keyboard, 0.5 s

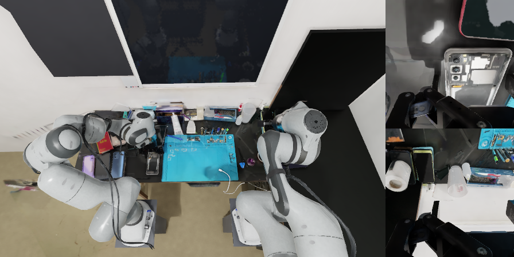R 343 814 442, -1 89 46, -100 -1 -1, 88. L -266 1202 419, 1 94 -34, 100 0 1, 87. Camera 1203, -1 89 46, 100 2 0

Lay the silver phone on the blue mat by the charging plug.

L> r3 x4
